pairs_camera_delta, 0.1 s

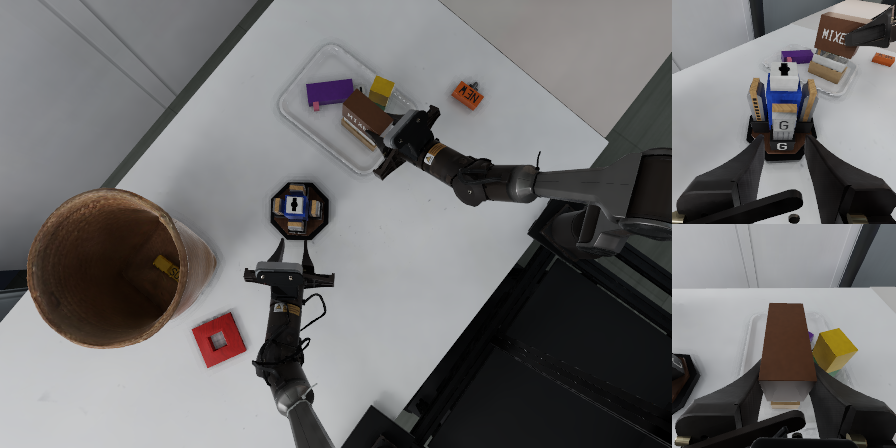R 86 -187 837, -65 -53 55, 66 -75 6, 41. L -80 41 840, 6 -82 56, 100 6 -1, 42. Camera 938, 0 -7 -100

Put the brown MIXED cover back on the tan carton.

R: position x=+0 y=+1 z=+9 rotation rx=+0.3 ry=-0.2 rz=-0.4 grip=-41 | L: position x=+0 y=+0 z=+0 rotation rx=+0.0 ry=+0.0 rz=+0.1 grip=+1
